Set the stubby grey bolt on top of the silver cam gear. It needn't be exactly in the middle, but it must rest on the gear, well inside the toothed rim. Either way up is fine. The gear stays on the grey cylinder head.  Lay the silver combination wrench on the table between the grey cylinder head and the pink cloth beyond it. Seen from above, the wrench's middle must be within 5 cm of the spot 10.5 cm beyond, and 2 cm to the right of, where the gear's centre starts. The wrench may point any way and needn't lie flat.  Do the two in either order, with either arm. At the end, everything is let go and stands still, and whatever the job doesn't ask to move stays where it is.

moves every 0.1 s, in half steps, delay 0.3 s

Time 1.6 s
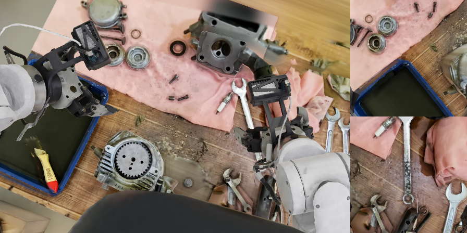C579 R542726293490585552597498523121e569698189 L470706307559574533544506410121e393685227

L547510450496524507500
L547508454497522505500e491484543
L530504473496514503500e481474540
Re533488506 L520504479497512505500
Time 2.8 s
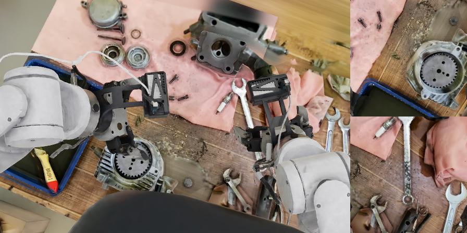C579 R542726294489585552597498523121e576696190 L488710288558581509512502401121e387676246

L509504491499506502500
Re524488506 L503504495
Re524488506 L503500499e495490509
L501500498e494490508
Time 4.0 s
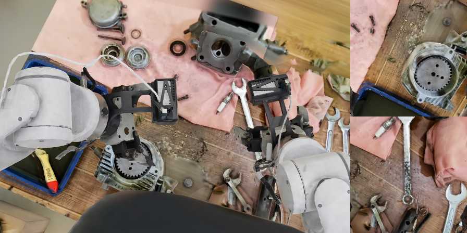C579 R543726294490585552597498523121e582693192 L490711286557582505508501400121e386673250

R497540501492500498460 L456492540503482495500
R496548500490500497460 L444490552503480495500
R495554502488500496460e503498520 L444488550503480495500
R495560504488500498460e504496527 L441490553503478495500
R498564504486498497464 L441492553501478494500
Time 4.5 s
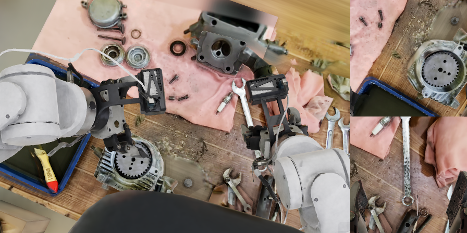C579 R542731294490587549597498523084e582693193 L485710291559580510515501401121e382670248

R499542502490500497480 L458496537502486496500
R494542503492500498492 L456496536501486498500
R494554503490500497500 L450492544502482496500
R495562502486498497500e494498529 L443492553503478495500
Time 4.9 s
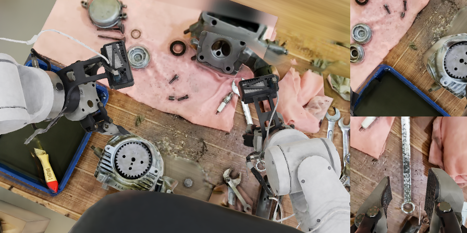C579 R542742294492591541597498523033e582693197 L475707300561577519529502404121e375664243

R495542502489498499500e502496526 L458494537502486496500
R500516504 L465496529501488498500
L469494529502488496500
L470496527502490496500
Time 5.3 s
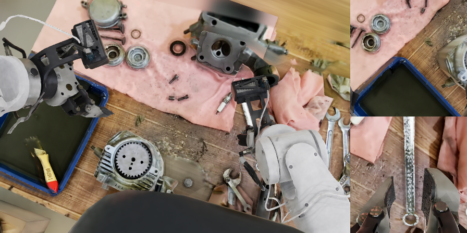C579 R541752294493594534597498524029e580693200 L467706308560575527539502408121e372660240

L473498522501492498500
Re513492505 L478498516501492498500
Re517490507 L484496514501494498500
R504500500 L486498513
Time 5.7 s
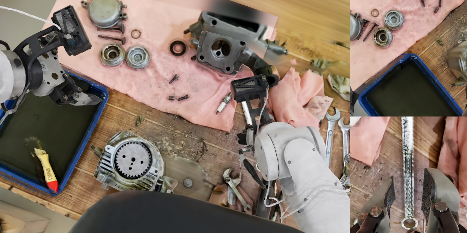C579 R541754295493594533597498524029e580693202 L461705313560573532546501411121e370658238

L486498513500496500500
L487496511501494498500
L487496511
L488498510
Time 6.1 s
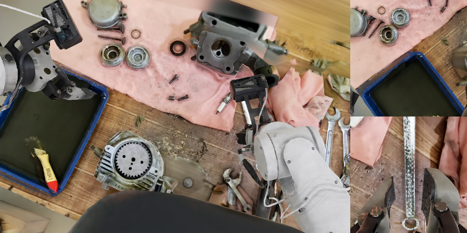C579 R541753295493594533597498524029e581692203 L459704316560573534549501413121e369657237

Re515490506 L495498506
Re515492506 L498498504
hold
hold
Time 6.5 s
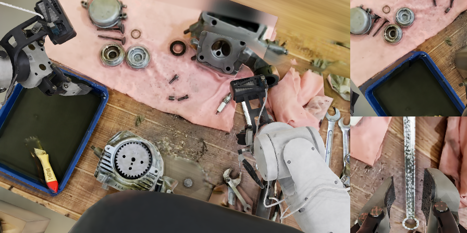C579 R540754294493594533597499524029e582692203 L457704317559572536551501414121e369657237

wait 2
R501510498
R503518499
R504522497
R498522495
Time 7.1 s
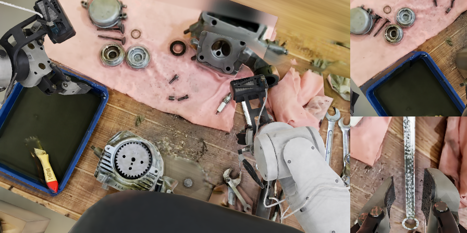C579 R541754295493594533597499524029e583691204 L457704318559572536551501414121e369657237

R496518495
R497518496
R499518497
R498516495
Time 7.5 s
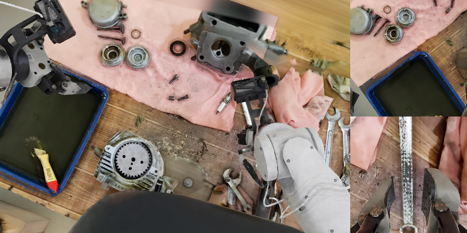C579 R541757295493594534597498524029e583691204 L457704318559572536551501414121e369657237

R497510496
R497504496e507496504
Re507494504
hold
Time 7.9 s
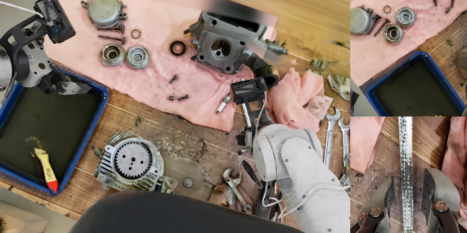C579 R541759295493594533597498524029e582691203 L457704318559572536551501414121e369657237

hold
hold
R502500501501502498471
R502500501501502498471
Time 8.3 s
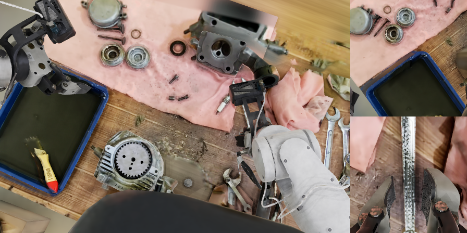C579 R541760294493594533597499524029e583691204 L457704318559572536551501414121e369657237

R498500499500500500484
R498500499500500500489
R500500500500500500489
R500500500500500500489
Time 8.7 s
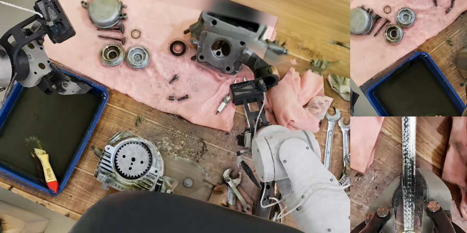C579 R541760294494594533597498523012e583691204 L457704318559572536551501414121e369657237

R498480499500504500490
R495462497500510500490
R495468502502506501490
R498486504
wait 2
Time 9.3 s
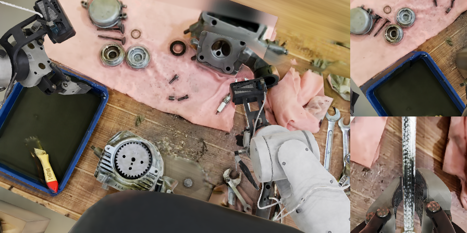C579 R540756294495594533598498520012e583691204 L457704318559572536551501414121e369657237

hold
R479488489500488500490
R457476475500474500490
R444478482500464500490
R448486495500462500490
R448490504500464500490
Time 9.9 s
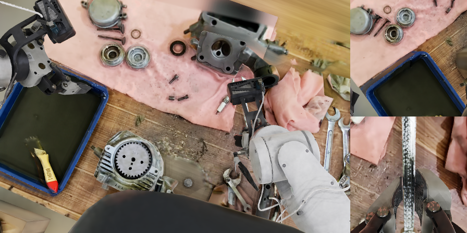C579 R538754292493594533597498525012e584691204 L457704318559572536551501414121e369657237

R447494506500464500490
R447496506500464500490e500486543
R448496509500464500490e499484545
R449498512503462499490
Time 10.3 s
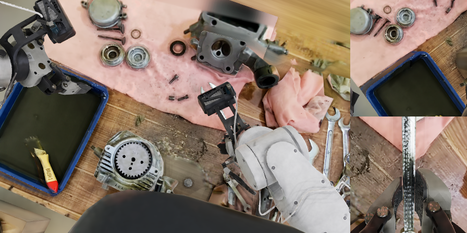C579 R527751291484594530587499550012e584690208 L457704318559572536551501414121e369657237

R444500511503462499490
R441504510500464500490
R439504513500464500490
R437506517500464500490
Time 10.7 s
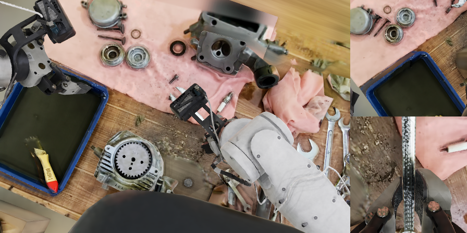C579 R516750291477594525570498571012e582688216 L457704318559572536551501414121e369657237

R438508515500466500490
R460506511500478500490e480486537
R471512507500484500490e485488528
R476518508501484498490
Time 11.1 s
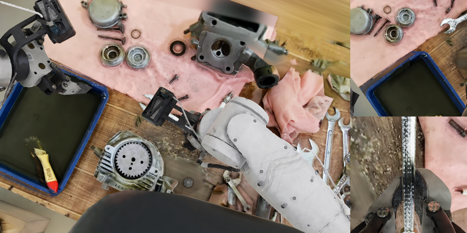C579 R504752293471594518549498587012e576687224 L457704318559572536551501414121e369657237

R472520506500486500490
R479516505500488500490
R488510505501494498490
R494510503
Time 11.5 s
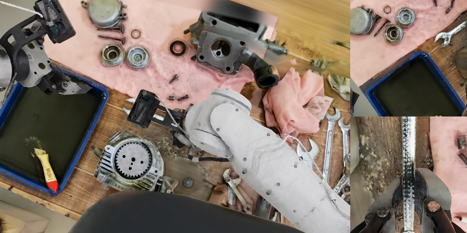C579 R498754294469594514538499593012e572685229 L457704318559572536551501414121e369657237

R496514503
R498516499
R496516498
R495516497
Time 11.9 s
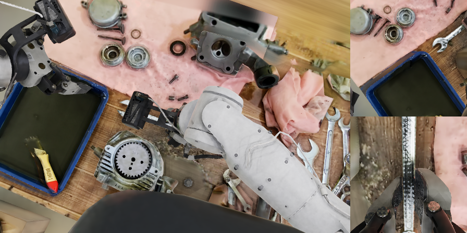C579 R496756295469594513534498594012e570685231 L457704318559572536551501414121e369657237

R497516496
R497510496
R497506496
R497504496
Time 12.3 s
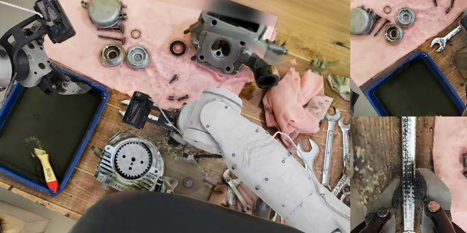C579 R496759295469594514534498594012e569685231 L457704318559572536551501414121e369657237

R497504496
R497504496
hold
hold
hold
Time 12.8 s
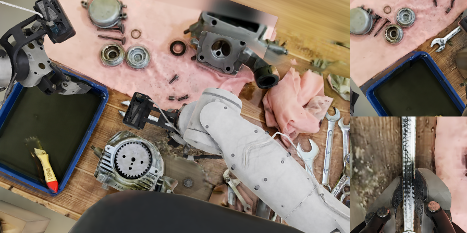C579 R496760295469594513534498594012e569685231 L457704318559572536551501414121e369657237

hold
R498500499500498500515
R500500500500498500515
R500500500500500500512
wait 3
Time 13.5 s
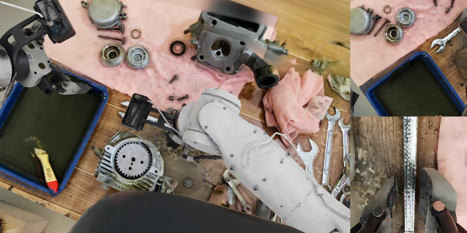C579 R495760295469594513533498594024e569685231 L457704318559572536551501414121e369657237

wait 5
R510468494501494503500
R521438486500490504500
R533444472503482508500
R538466454504476509500
R535484451503478508500
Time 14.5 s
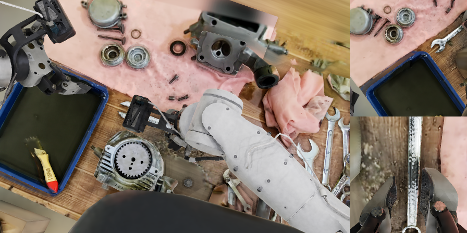C579 R496756293467594512531499595025e571685230 L457704318559572536551501414121e369657237

R526492441503478508500
R521498434502476510500
R520504432501478507500
R512504459498488504500
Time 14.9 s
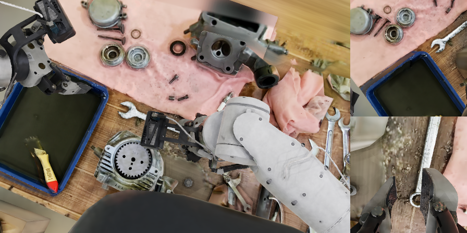C579 R503749285460591509516498599025e583683224 L457704318559572536551501414121e369657237

R502504465498490504500
R498504465500490504500
R501508460501490503500
R500506466499492502500
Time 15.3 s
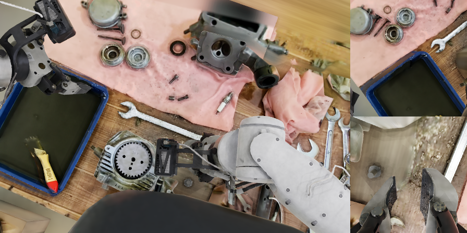C579 R506749275455589504505498600025e590681218 L457704318559572536551501414121e369657237

R499504472498492504500
R498504478498494504500e513488500
R499504481e514488503
R501502485502496501500
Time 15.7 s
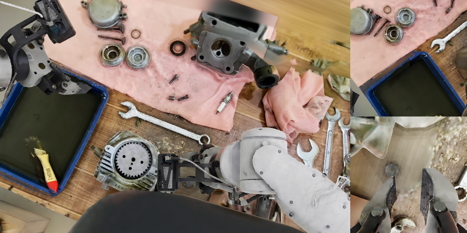C579 R506750269453588501499498600025e592681215 L457704318559572536551501414121e369657237

R500500487
R501502485500494500500
R498502486
R499502493
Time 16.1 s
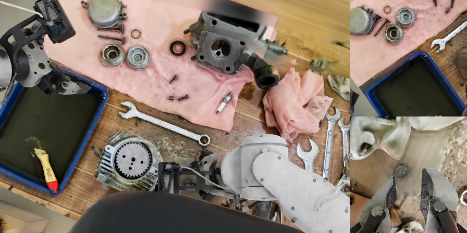C579 R506750266452588500496498600025e594679215 L457704318559572536551501414121e369657237

Re506492505
R499502497e506492505
hold
hold
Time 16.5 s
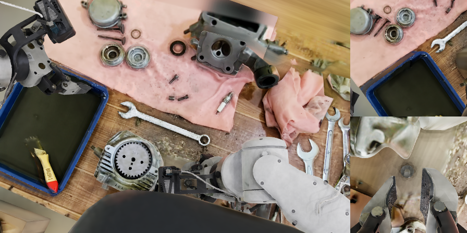C579 R506751264452588499494498600025e594679215 L457704318559572536551501414121e369657237

hold
hold
hold
hold
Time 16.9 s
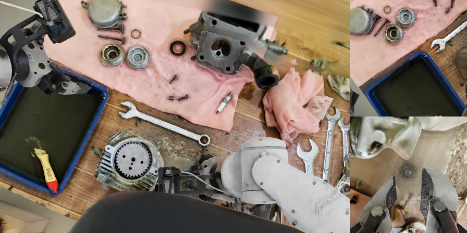C579 R506751264452588499494498600025e595678215 L457704318559572536551501414121e369657237

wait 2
R498510499
R496518498
R493522496
R491516495
R495512497
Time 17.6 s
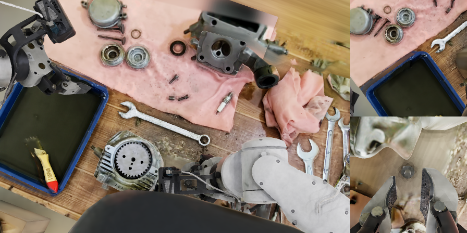C579 R506752264452588499494498600025e595679215 L457704318559572536551501414121e369657237

R496512498e501496507
R496516495e503494508
R498516499
R499512502
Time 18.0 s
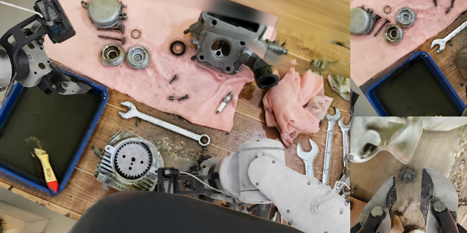C579 R505755264452588499494498600025e594679216 L457704318559572536551501414121e369657237

R497506501
R496502500
R496500500
hold
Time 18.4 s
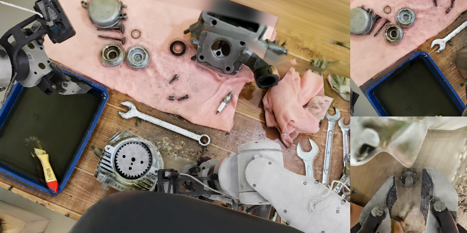C579 R505757263452588499494498600025e594679217 L457704318559572536551501414121e369657237

hold
R498500499499500502475
R498500499499500502475
R500500500500500500486
R500500500500500500494
R500500500500500500494
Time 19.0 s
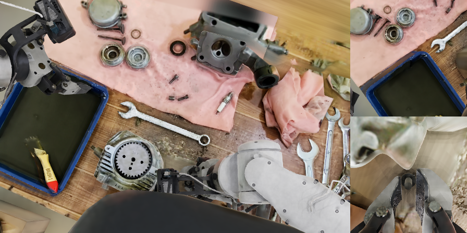C579 R505757263452588499494498600011e593679217 L457704318559572536551501414121e369657237

R498500499500500500494
R498476499
R500452500
R502460505
R501482507
hold
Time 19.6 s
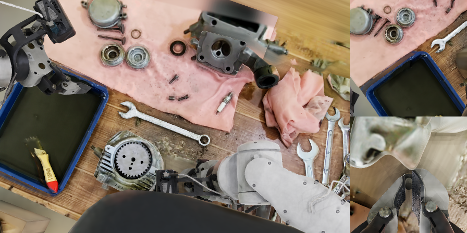C579 R505755262452588498494499600007e594679217 L457704318559572536551501414121e369657237

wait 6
R500468500
R500434500
R496402507
R498390508
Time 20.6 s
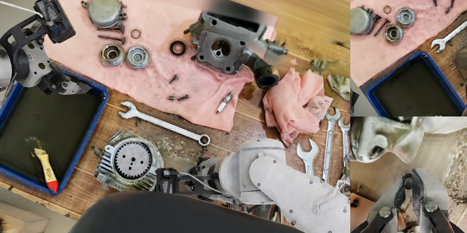C579 R505751263452588498494499600007e595677217 L457704318559572536551501414121e369657237

R473396517
R449410528
R430444531
R427476532
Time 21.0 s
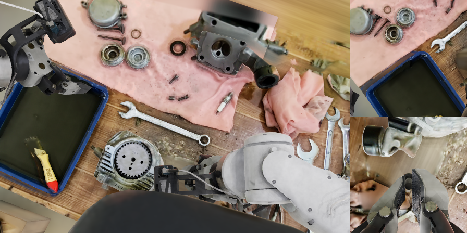C579 R504733263452588498495499600007e598673220 L457704318559572536551501414121e369657237

R429496528
R455498517
R459502517
R455508521
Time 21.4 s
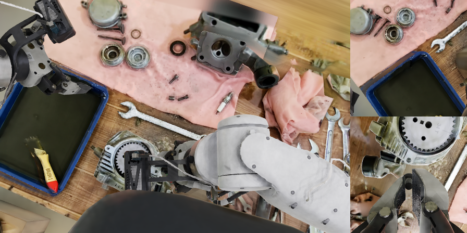C579 R491723268452588499494498600007e590672230 L457704318559572536551501414121e369657237

R450506519e462494534
R462506516e472490528
R478514511
R487520507
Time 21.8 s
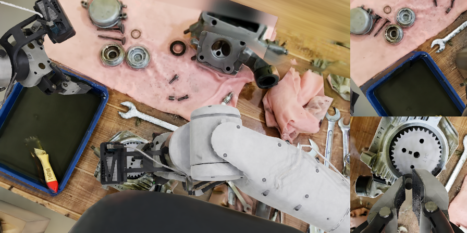C579 R482724272452588499494498600007e582674236 L457704318559572536551501414121e369657237

R492522503
R490520497
R492516498
R495516497
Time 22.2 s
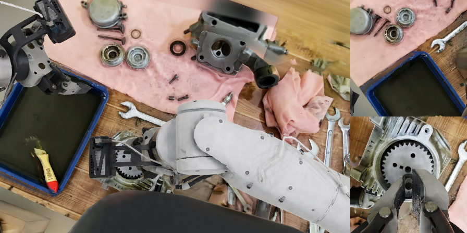C579 R479727274452588499494498600007e579673239 L457704318559572536551501414121e369657237

R496516498
R497516496
R497512496
R497508496
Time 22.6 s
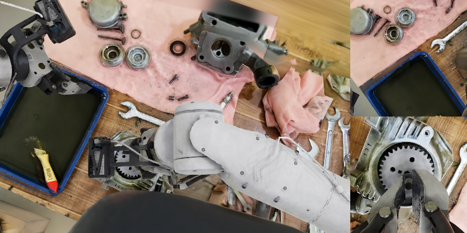C579 R478730274452588499494498600007e578674238 L457704318559572536551501414121e369657237

R496504498
R496502498
R496502498
R496502498
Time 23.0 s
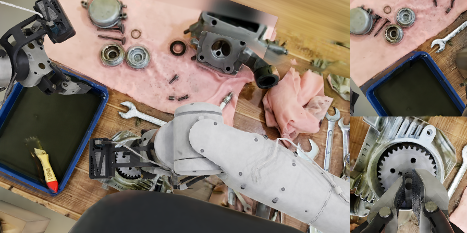C579 R478731274452588499494498600007e577675238 L457704318559572536551501414121e369657237

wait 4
R500500500500500500524
R500500500500500500524
R500500500500500500519
hold
hold
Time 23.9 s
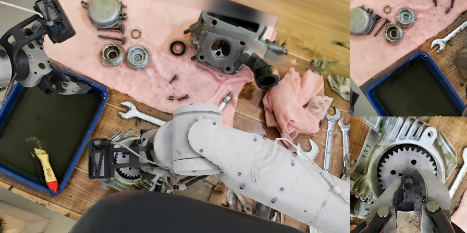C579 R477732274452588499494498600018e577675238 L457704318559572536551501414121e369657237

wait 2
R500466500
R500432500
R510400507
R522392509
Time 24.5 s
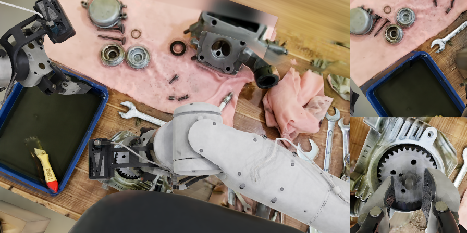C579 R477731274452588498494499600029e577674238 L457704318559572536551501414121e369657237

R544408512
R558426515e558436506
R542462511e543452504
R519484510
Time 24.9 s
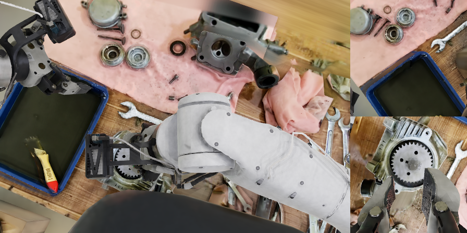C579 R480714273452587498494499600029e581669241 L457704318559572536551501414121e369657237

hold
hold
hold
hold
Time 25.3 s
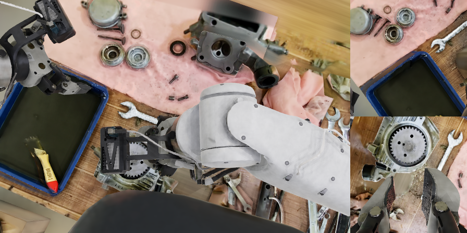C579 R486707275452588499494498600029e587662242 L457704318559572536551501414121e369657237

hold
hold
hold
hold
